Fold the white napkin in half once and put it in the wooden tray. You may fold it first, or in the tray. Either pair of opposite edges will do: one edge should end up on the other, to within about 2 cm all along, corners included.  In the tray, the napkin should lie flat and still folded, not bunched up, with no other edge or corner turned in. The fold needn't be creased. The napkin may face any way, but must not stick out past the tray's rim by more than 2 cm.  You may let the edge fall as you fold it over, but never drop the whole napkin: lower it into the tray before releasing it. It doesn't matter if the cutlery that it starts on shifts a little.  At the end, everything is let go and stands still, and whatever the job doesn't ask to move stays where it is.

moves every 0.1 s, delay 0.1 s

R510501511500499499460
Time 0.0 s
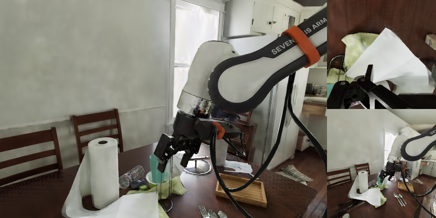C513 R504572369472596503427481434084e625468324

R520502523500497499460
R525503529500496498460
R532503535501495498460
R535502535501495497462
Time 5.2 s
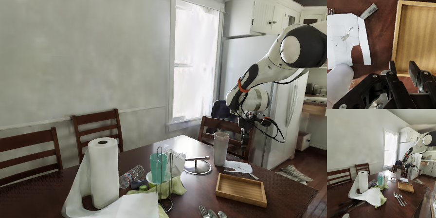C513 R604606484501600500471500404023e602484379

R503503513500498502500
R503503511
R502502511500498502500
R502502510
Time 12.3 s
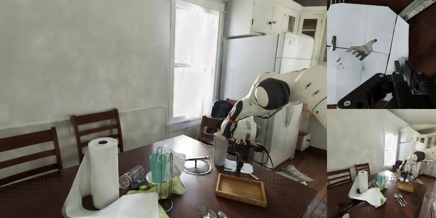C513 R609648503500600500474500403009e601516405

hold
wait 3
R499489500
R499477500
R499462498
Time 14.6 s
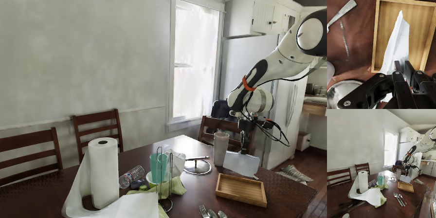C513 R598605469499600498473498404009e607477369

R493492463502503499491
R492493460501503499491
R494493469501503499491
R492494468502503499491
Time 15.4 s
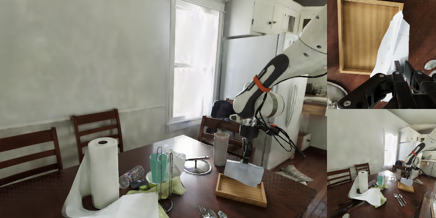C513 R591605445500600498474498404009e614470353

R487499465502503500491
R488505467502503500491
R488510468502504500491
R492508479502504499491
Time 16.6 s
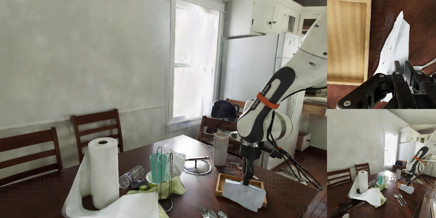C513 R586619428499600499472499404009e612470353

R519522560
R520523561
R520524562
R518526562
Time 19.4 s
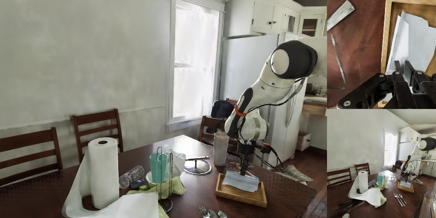C513 R603636474500600500471500404009e602492388

R499500503
hold
R499498499
R500498498
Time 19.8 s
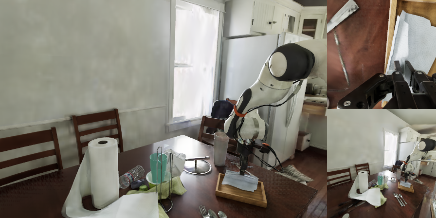C513 R603637477500600499471500404009e602493390

R500498498
R500498498
R500498498
R500498498
R500498498
R500498498
R497497490496500502491
R494495482492500503491
R491496476487500505491
R490497475484500506491
R490502478483500506491
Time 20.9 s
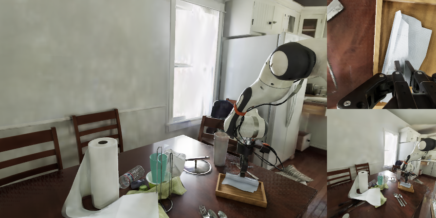C513 R601637472499600492471492405009e602493389

R492507481482500506491
R493515486485500505491
R495521492487500504491
R497521498492500503491
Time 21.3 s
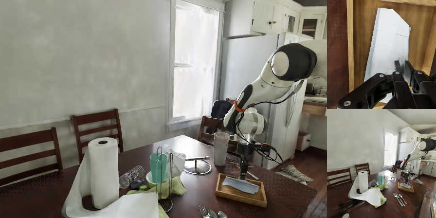C513 R598636462492596473472471408009e604494391

R498520499495500501491
R498517498
R497514497
R498510499
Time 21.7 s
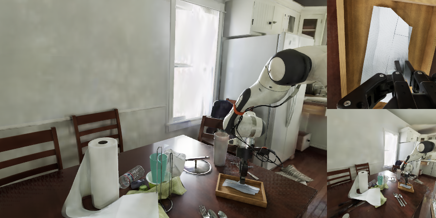C513 R597640460490594467473466410009e604497394

R499508498
R499507496
R499507494
R498507491
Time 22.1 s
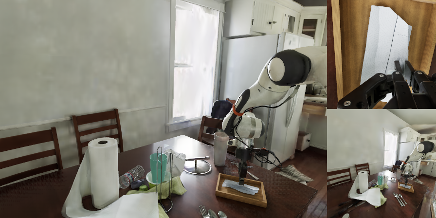C513 R596641460490594467474465410009e604497394

R499507493
R501505496
R502504499
R502504500
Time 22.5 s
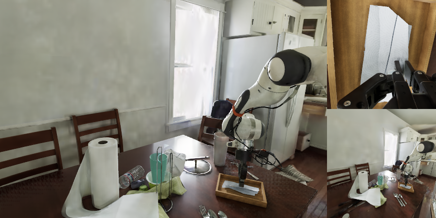C513 R595642457490593465474464411009e604497394

R502504500
R502504500
R502503500
R501502500
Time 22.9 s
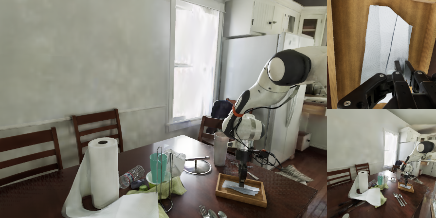C513 R596643457490594466473465410009e604497394

hold
hold
hold
hold
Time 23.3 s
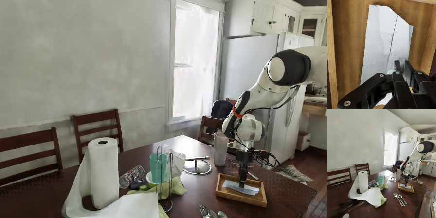C513 R596643457490594467473466410009e603497394

hold
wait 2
R500499500500500500517
R500499500500500500517
R500499500500500500516
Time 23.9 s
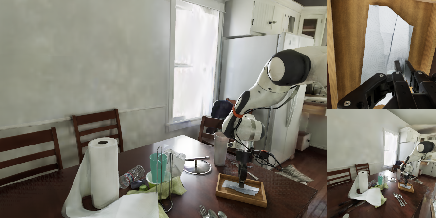C513 R596643458490594467473466410013e603497394

R501499499500500500508
hold
hold
hold
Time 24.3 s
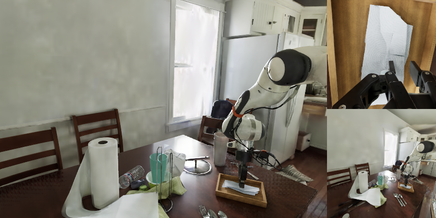C513 R596643458490594467473466410026e603497394

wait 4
R502485506
R503469512
R502454515506500498500
R501444515512500496500
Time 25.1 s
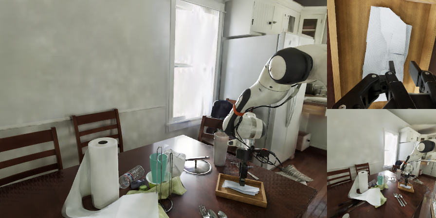C513 R596639459490594469472467410026e604495392

R497438511518499493500
R495437505522499491500
R495455497516499493500
R497473492509499496500
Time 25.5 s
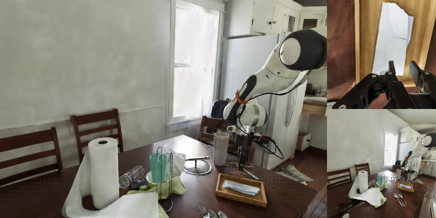C513 R595622466495599486471485406026e605485382

R503490493504499498500
R508500498
R509504501
R507503503
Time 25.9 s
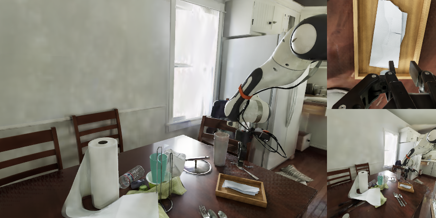C513 R594617463495600491471490405026e606480375

R504502503
R502501504
R501501503
R500501503
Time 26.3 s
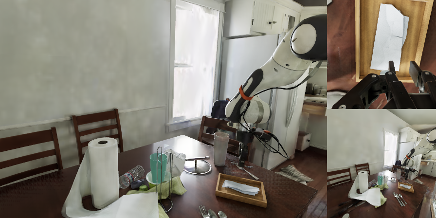C513 R595617463497600492472492405026e606480375

R500501502
R500501502
R500501502
R499501502
R499501502
R499501502
R499501502
R499501501
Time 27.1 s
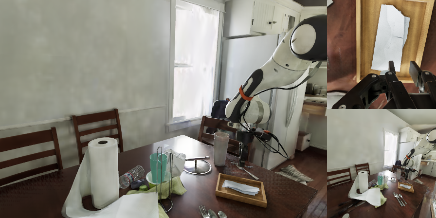C513 R595618464497600492471492405026e606480375

hold
hold
hold
hold
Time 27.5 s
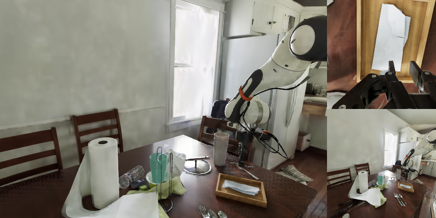C513 R595618464497600492471492405026e606481375

hold
hold
hold
hold
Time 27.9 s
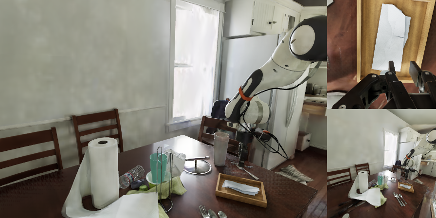C513 R595618464497600492471492405026e606481375

hold
hold
hold
hold
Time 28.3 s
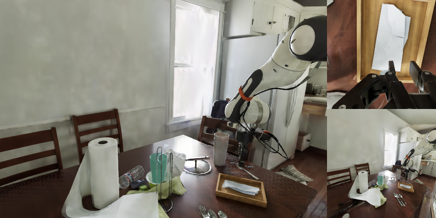C513 R595618464497600492471492405026e606481375

hold
hold
hold
hold
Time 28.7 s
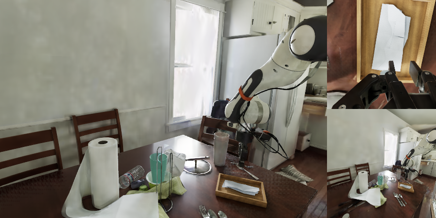C513 R595618464497600492471492405026e606481375

done
